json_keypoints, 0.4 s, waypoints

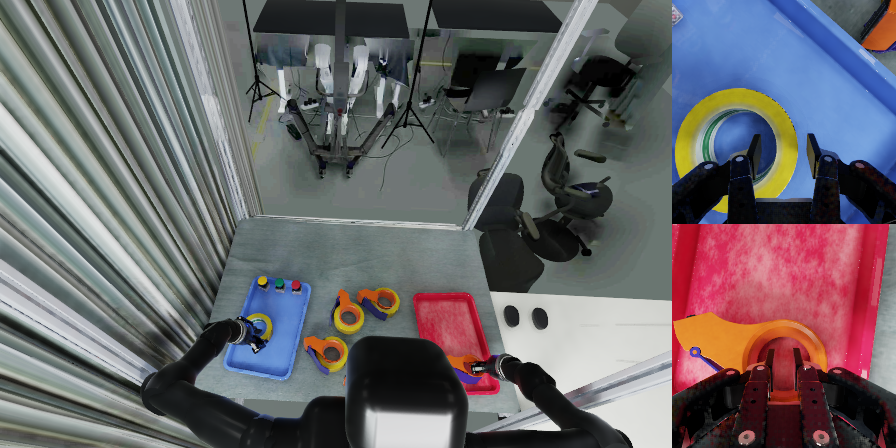R 311 -418 64, 31 21 -93, 24 -96 -14, 19. L 362 348 47, 26 -34 -90, -78 -62 0, 47. Camera -67 69 1284, 62 3 -78, 6 -100 2
{"right": {"points": [274.6, -442.7, 175.4, 306.8, -398.9, 66.7, 316.0, -436.2, 61.3]}, "left": {"points": [330.7, 388.4, 155.8, 336.1, 327.2, 47.4, 388.6, 368.7, 47.2]}}

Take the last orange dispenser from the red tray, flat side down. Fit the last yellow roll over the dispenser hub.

{"right": {"points": [281.0, -437.3, 152.2, 308.2, -374.3, 46.3, 327.1, -449.5, 35.3]}, "left": {"points": [329.5, 387.3, 145.8, 351.6, 339.5, 37.3, 370.1, 354.2, 37.1]}}
